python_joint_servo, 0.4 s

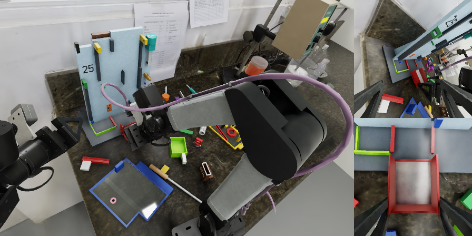R joints 15 91 40 -10 1 1, 330 -146 44, 46 10 -88, 23 -97 1, 68. L joints -21 78 21 35 17 -43, 327 53 151, 73 -59 -34, -21 -67 72, 90. Camera -34 6 597, 54 -41 -74, -41 -89 20
right.servo_j([0.257, 1.597, 0.693, -0.174, 0.021, 0.015])
right.gripper.move(0.068)
left.servo_j([-0.363, 1.354, 0.371, 0.615, 0.303, -0.752])
left.gripper.move(0.090)

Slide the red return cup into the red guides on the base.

right.servo_j([0.259, 1.599, 0.697, -0.162, 0.014, 0.015])
right.gripper.move(0.027)
